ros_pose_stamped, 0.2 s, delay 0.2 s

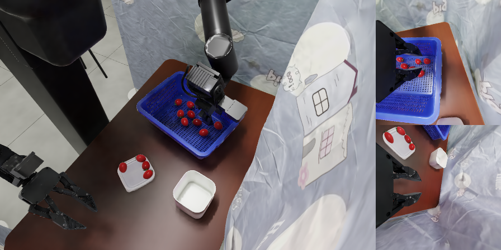R 160 -300 184, 78 0 -63, 10 -99 12, 40. L 291 194 109, 7 31 -95, -22 -92 -31, 40. Camera 453 -306 803, -27 50 -82, 88 48 0
right_pose: {position: {x: 0.1596, y: -0.2996, z: 0.1838}, orientation: {x: 0.900, y: 0.071, z: 0.428, w: 0.033}}
right_gripper: {position: 0.0398}
left_pose: {position: {x: 0.2910, y: 0.1937, z: 0.1093}, orientation: {x: -0.981, y: 0.113, z: -0.019, w: 0.158}}
left_gripper: {position: 0.0402}

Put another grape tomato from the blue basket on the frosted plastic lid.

right_pose: {position: {x: 0.1597, y: -0.2995, z: 0.1838}, orientation: {x: 0.900, y: 0.071, z: 0.428, w: 0.033}}
right_gripper: {position: 0.0394}
left_pose: {position: {x: 0.3037, y: 0.2148, z: 0.0796}, orientation: {x: -0.981, y: 0.086, z: -0.022, w: 0.173}}
left_gripper: {position: 0.0409}
